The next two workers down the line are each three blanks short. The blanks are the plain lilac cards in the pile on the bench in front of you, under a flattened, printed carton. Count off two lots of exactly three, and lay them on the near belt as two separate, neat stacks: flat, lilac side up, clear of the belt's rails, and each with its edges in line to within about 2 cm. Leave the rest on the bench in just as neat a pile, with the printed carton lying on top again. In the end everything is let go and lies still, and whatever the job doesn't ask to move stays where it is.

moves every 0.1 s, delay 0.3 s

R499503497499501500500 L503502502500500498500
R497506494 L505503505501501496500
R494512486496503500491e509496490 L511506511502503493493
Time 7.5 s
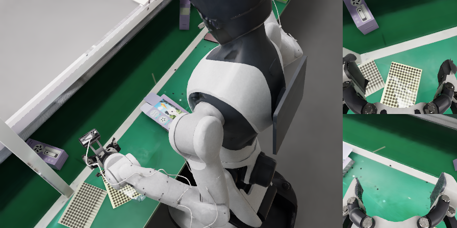C556 R529706530418556511516504599121e626706470 L424733364443556560573500569120e530720306

R492517480494504501491e511496486 L514509514503503490493
R491526473493504500485 L519512519504504486489
R488529469491506500490 L523514522504504484492
R486529467491506500485 L524515523504505484489
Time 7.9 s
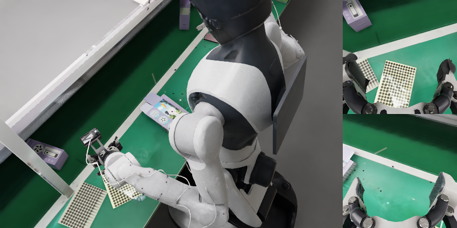C556 R528709527418556512519508598116e627706468 L427735367449559563574492567116e529720306

R486528467491505501490 L524515523504505484492e486495485
R487528466491506501486 L523516523504505483489e483493481
R487529466491506501490 L525517522504506483492
R486528465491506501485 L525517522504505483489
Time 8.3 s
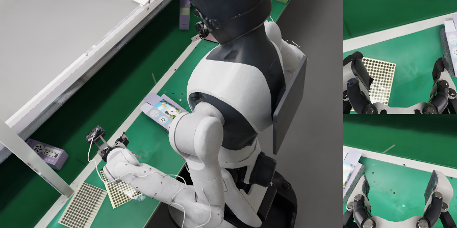C556 R523720516419557513528519594098e629709459 L436740376468564570573471561103e526720305

R487528466491506501490 L524515522504504483492e483496490
R487527465491505501485 L525515523504505483488e480493486
R488527465490506501490 L525518521503506483492
R490525463490506501485 L525516523504505483489
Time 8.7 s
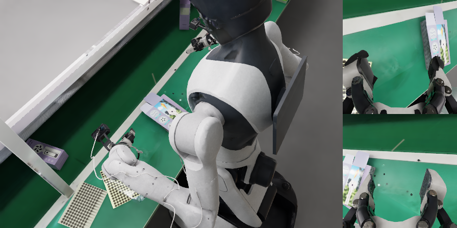C556 R518732503419557514537531588081e629712449 L447746385489565576567449554090e520719302

R493524462490506501489 L524515523504505483492e483500500
R495522460490506501484 L524515523505505483488e480498498
R497521459490507501489 L524517521503505484492
R498520460491507501486 L524516522504504484489
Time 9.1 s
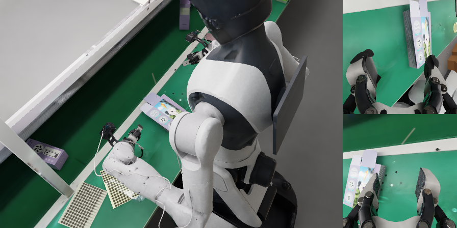C556 R514742490420558514544542579063e628714439 L457753395510560580556430545076e513719301

R498519461491506501490 L523514522504504484493e485504509
R498517465491505501488 L520513519503504486491e482501505
R499515470492505500492 L517513515502504488494
R500513477494504500492 L513509512502503490494
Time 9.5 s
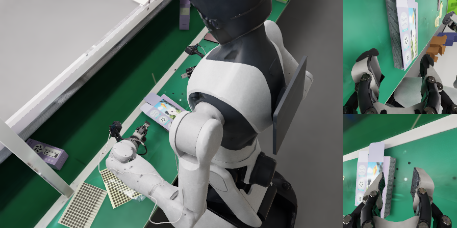C556 R512751475420559515551552568045e629711426 L467758404529549582540416537063e508720304

R500510481495503500500 L511506510502502492500
R501508487497502500500 L507504507502501495500e487497498
R500505492 L505503505501501497500e485495494
R501503496 L501503500
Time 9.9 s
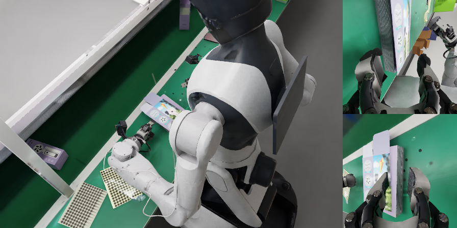C556 R512756464421559514555559560033e629709418 L474763410540541582527409532054e503721307

R501502499
hold
hold
hold
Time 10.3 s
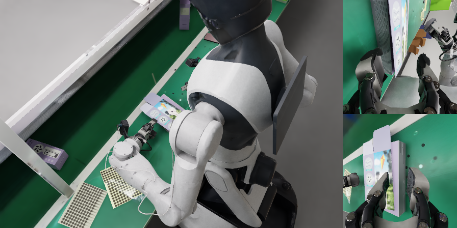C556 R512757461421559514555560558032e629708416 L475764412542538582524408531053e500721306

hold
L502502504
L505504508
L509507514
L511509518
L512507517e500503506
L512504515e500502504
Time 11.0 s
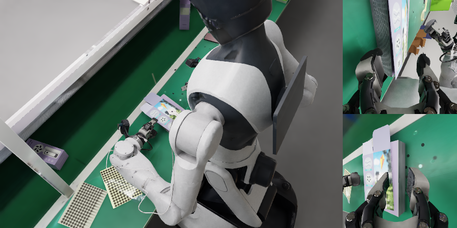C556 R512758461421559514555560558032e629708416 L476765414542538582524408531053e500721307

L511501513
L511500513
L508498510501499500486
L506498507500499500486
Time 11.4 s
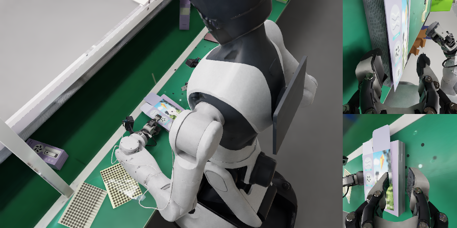C556 R512758461421559514555560558032e629708416 L481767420542538582523408531053e500723310

L503498502500500500471
L501497500501501500478
L499497498500500500474
L498497498500500501484
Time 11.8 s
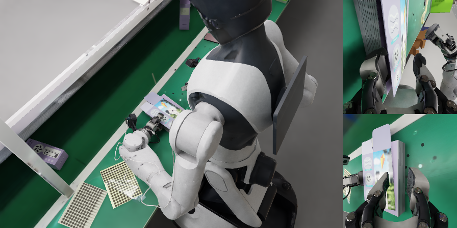C556 R512758461421559514555560558032e629708416 L483767423541538582523408531036e502723312

L499488498500500501487
L499481499
L499478499
L499479499
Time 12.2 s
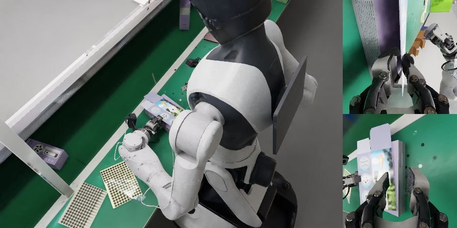C556 R512758461421559514555560558032e629708416 L483766423541539582523408531002e501723311

L500487499
L500495499
hold
hold
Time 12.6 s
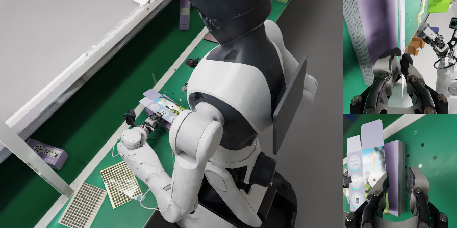C556 R512758461421559514555560558032e629708416 L482758423541539582523408531000e501722309

hold
L497499492
L493500485501501500500
L487501476500502500500
L483502470
L482503472499501500500
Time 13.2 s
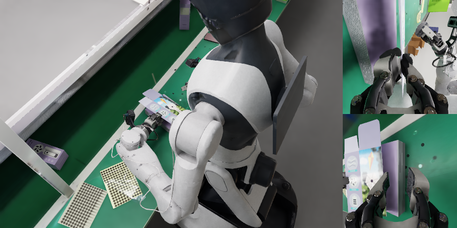C556 R512758461421559514555560558032e629708416 L482757421542538582524408531000e501721308

L484503471500502500500e487487483
L483502469e484484481
L482504469498501501500
L483506470499502501500
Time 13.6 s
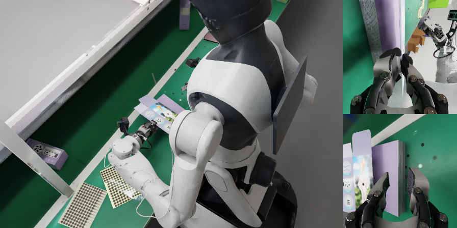C556 R512758461421559514555560558032e629708416 L476757410544537581524407529000e498718302

L482506470
L483507473499501500500e484484488
L484515477e481486492
L484525479
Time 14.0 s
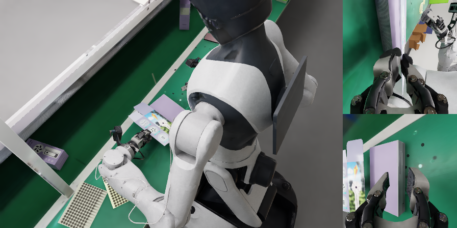C556 R512758461421559514555560558032e629708416 L470758397546538580525408529000e493713297

L488522485
L491522492500500499514
L494525495500500500506e487500508
L497521498500500500514e486496504
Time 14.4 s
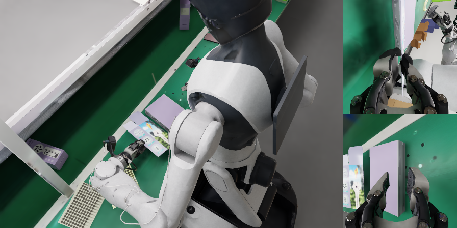C556 R512758461421559514555560558032e629708416 L463765388547538579526408529000e488710295

L500515498499500500511
L501508501499500500530
L501505502500500500523
L498503500500500500525
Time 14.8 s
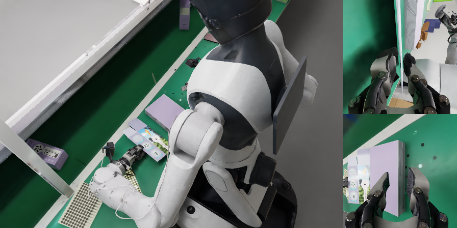C556 R512758461421559514555560558032e629708416 L461773386547538580526408529012e484710297

L496502496500500500515e489492498
L492498492500500500509e487488495
L490497487
L493497492
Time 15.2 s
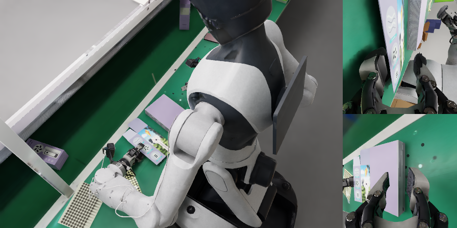C556 R512758461421559514555560558032e629708416 L461774386547538580525408529046e484710298

L495488495
L495476495
L497483496e493485489
L500495498e494491496
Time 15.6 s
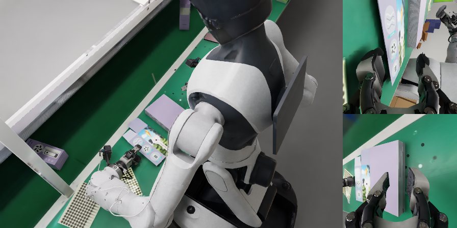C556 R512758461421559514555560558032e629708416 L458773383547538580525408529051e480706296

L502501500
hold
hold
hold
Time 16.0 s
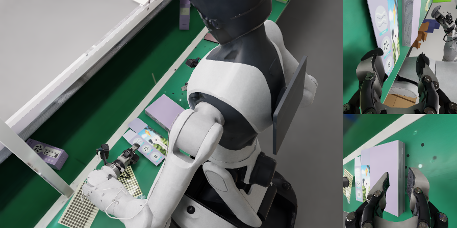C556 R512758461421559514555560558032e629708416 L457768381547538579525408530051e479702293

R498501498 L502500505500499502500
R497502496 L505499510499497505500
R494504493 L510499519497494509495
R491505491 L514497526496492512495
R490506489 L519495531496492514493
R489506489 L520495532496492515495
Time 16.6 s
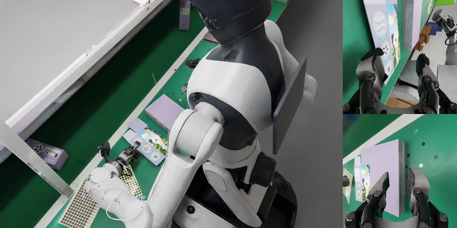C556 R511758460421560514555559558032e628708416 L457768385541542581529410532051e480701291

R489506489 L521494533497491515493
R489506489 L520494534497491515495
R489506488 L522494535497491514493
R489506488 L522493535497491514495
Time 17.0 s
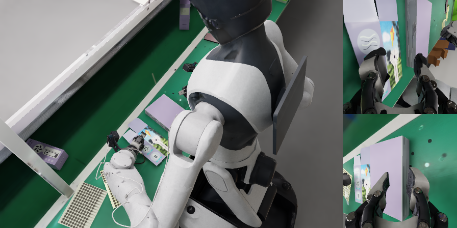C556 R508761456421560515556559558032e626709415 L462767398519555582543421543042e485699286

R489506489 L523494535497491513494
R490506489 L523495536498492512500e523531523
R491505490 L524497534499495508500e521529525
R491504491499499500500 L524500530499496504500
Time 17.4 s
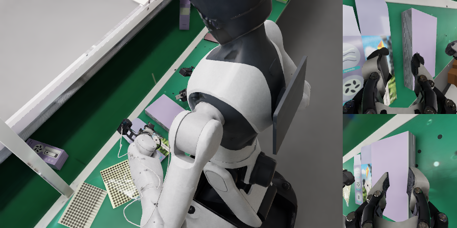C556 R504764452421560514556559558032e624711414 L469766411493562578552435556034e491705288

R493503493 L520504524
R494503495 L519505520
R496502497 L512505513
R497501498 L508503508
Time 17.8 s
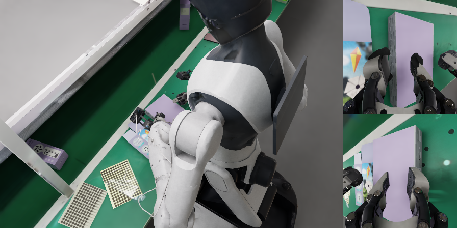C556 R501766448421560514555560558032e622713413 L477765424480562576555443561032e498715297

R498500499 L502502503
hold
hold
hold
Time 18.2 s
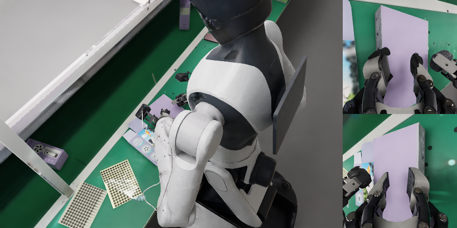C556 R499767447421560513555560558032e621714413 L482767429480562576555443561032e500718302

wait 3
R499502501 L499503501
R499504502 L499505502
R499504502 L499505502
R499503502 L500504502
R500504502 L500504501
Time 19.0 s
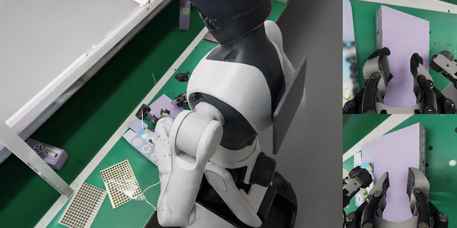C556 R499767447421560513555560558032e620714413 L482768429480563575555443562032e500719302

R500505501 L500505500
R500504501 L500504500
hold
hold
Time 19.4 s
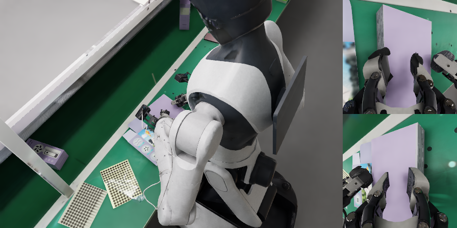C556 R499769447421560513555560558032e620715413 L481770429480562575555443562032e500719303

hold
hold
hold
R500501500
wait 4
R501498501 L500499499
R502496501 L499498498
R506496506 L495498494
R510497509 L491498491
R509499508 L490498491
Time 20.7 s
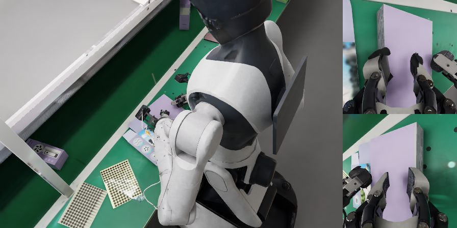C556 R499770448421560513555560558031e620715413 L481770429480562576555443561032e500719303

R506502505 L493501494
R504505503 L496504497
R503506502 L496505497
R502506500 L497505499
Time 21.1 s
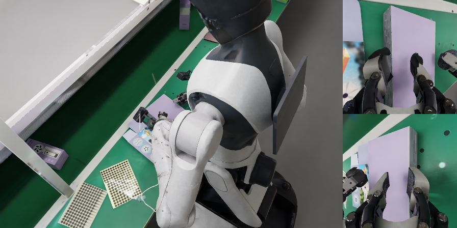C556 R501769451421560514555560558031e621714414 L479770426480563576555443561032e499718301

R500505499 L498504500
R499505498 L500504501
R499504498 L500503502
R499503498 L500503502
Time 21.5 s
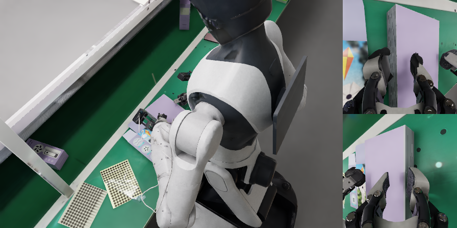C556 R502771451421560513555560558031e621714414 L478772426480563575554443562032e499717300

R499501499
hold
L498498500
L498498500
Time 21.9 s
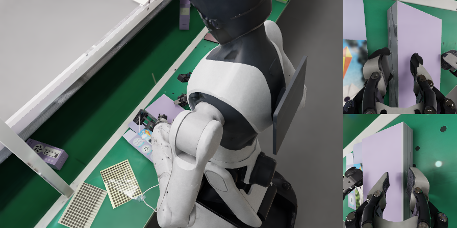C556 R502773451421560513555560558031e621714414 L479774426481563575554443562032e499718301

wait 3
R499500500 L500499501
R498500499 L501499502
R498500498 L502499502
R499501498 L503500502
R499501497 L503500502
R498501497 L503500503
R499501498 L502500502
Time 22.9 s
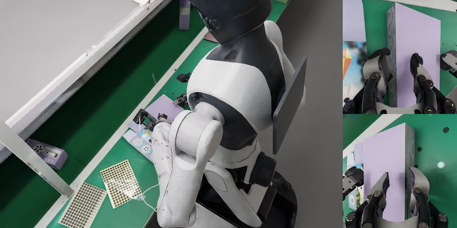C556 R501772450421559513555560558031e621714414 L479773426480562576555443561032e500718301

R499501498 L503500502
R500501498 L503500501
R500501498 L503500501
R500501498 L503500501
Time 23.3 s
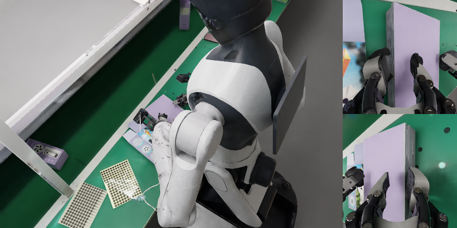C556 R501773450421560514555560558031e620714414 L479773427479562575555444562032e500718302

R500501498 L503500501
R500501498 L503500501
R500501498 L503500501
R501501499 L501500500
R503501501 L500500498
R504501502 L499500497
R504502503 L498501496
R504502503 L497501497
R503501502 L497501498
R502501501 L497500498
R502501502 L497501498
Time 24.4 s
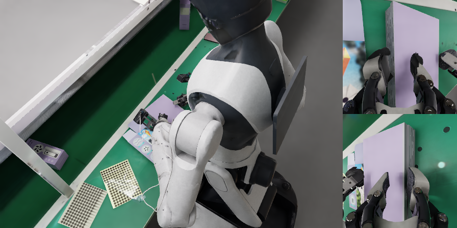C556 R501773450421559513555561558031e621714414 L479773426480562576555443561032e499718301

R502501502 L497501498
R502500501
hold
hold
hold
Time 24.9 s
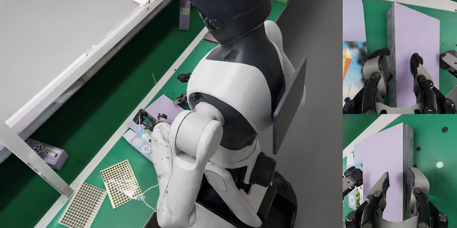C556 R502773451421560513555560558031e621714414 L478773426480562576555443561032e499718301

R499500500 L501500501
R498500499 L502500502
R497500498 L503500503
R497500497 L502500503
R497500497 L502499503
R497500498 L502499503
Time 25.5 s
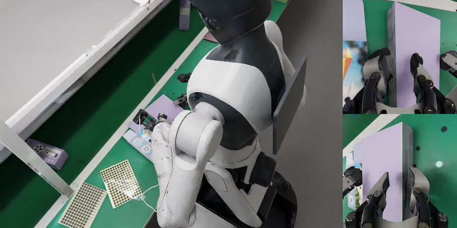C556 R502773451421560513555560558031e621714414 L479774426480562576554443562032e500718301

R497500498 L502499502
R497500498 L502499502
R498500498 L502499502
R498500498 L502499502
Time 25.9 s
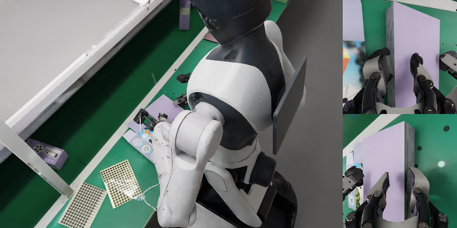C556 R501773450421560514555560558031e621714414 L479774427480563575554443562032e500718302

R498500498 L502499502
R498500498 L502499501
R498500498 L502499501
R498499498 L502499501
R498499498 L502499501
R498499498 L503499502
R497498497 L503498503
R496496496 L504496503
R496494495 L505494503
R496488495 L504489503
R496484495 L504484503
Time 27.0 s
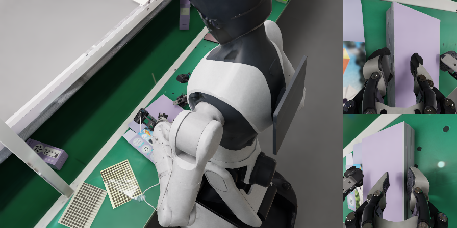C556 R501773450422560514556559558031e620714414 L479774427479563575555444562032e500718302

R496480494 L504481502
R496479493 L503479502
R496486493 L503486503
R497493493 L503493503
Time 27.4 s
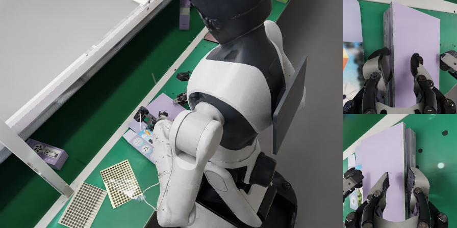C556 R501769451422561515557558558032e621714414 L479770427479563575554444563033e499718302

R497498492 L504497502
R497498492 L504497502
R497498493 L504497502
R497498493 L504497502
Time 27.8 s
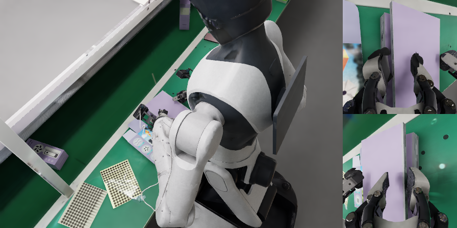C556 R501765451422560516557558558032e621714414 L479766427479563575554444563033e498718302

R497498493 L504497502
R497498493 L504497502
R492498496 L499497505
R488498500 L495497509
R478497508499497501500 L486497516502499499500
R470497515499496501500 L479496522
R476495510499497502500 L486496517
R476495511499498502500 L486495517501499500500
R472498513498497501500 L482498520
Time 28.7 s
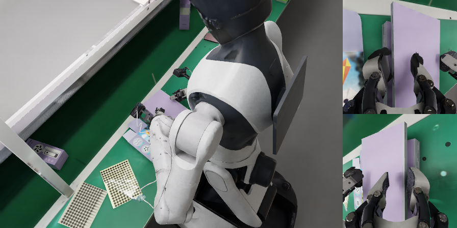C556 R496766454422561514556558559032e616718416 L474766431478563574554444563033e497719305

R473496513499497502500 L482496520501499499500
R473496513499497502500 L482497520502499499500e497506521
R470499515499497501500 L479498522501499499500
R471497514499497502500 L481497520
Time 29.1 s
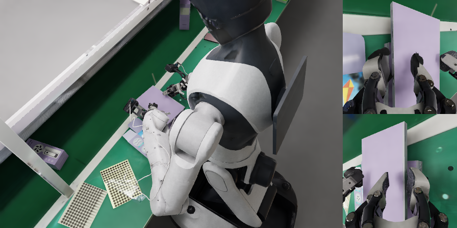C556 R487765461421561512554558560032e607726423 L466766437476563574553445564033e493722312

R471498513499497502500 L481498521502499500500
R470501515499496501500 L479501523502498499500
R471500514499496501500 L481500522
R470499514499497501500 L480499522501499499500
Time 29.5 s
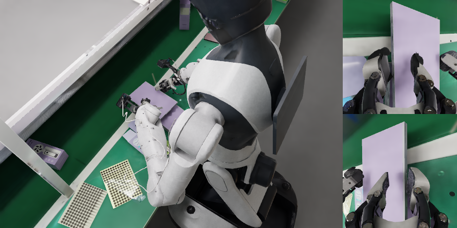C556 R477766469421560510553559561032e596731430 L456766444474563573551445566033e490723321

R469501515499497501500 L478501524501499499500
R470500514499496502500 L480500523
R470500513499496501500 L480500522501499499500
R469501515499496501500 L478500524501498499500e496498530
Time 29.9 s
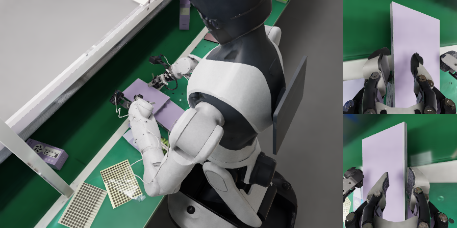C556 R467767477421561508551558563032e585733438 L447768452472563572549444567033e487724330

R470500514499497501500 L480499523e498498528
R471501514499497501500 L481500523502499499500
R468500514499496501500 L478501524502498499500
R470499513498497501500 L480499523
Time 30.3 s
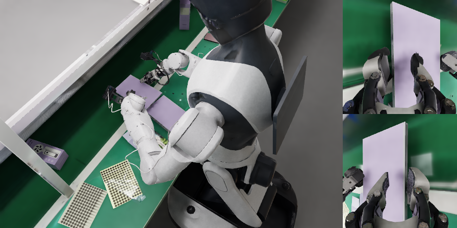C556 R456769485421560505549558565032e574733446 L437769459470563572547445569033e484723340

R470501513498497502500 L480500523501499500500
R469505513499497502500 L479504524501498500500
R474504510499497501500 L484503521
R478506505499497500500 L487505517
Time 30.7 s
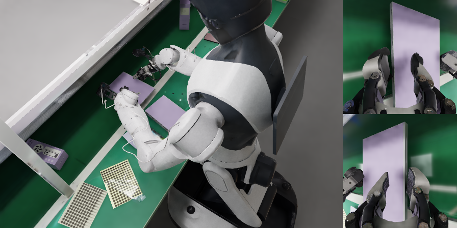C556 R445770493420561503547559566032e563730453 L427771466468563571545444570033e481720351

R481508503 L489507515502499499500
R483508501 L491507513
R487505498 L495504510
R490505495498498501500 L498504508
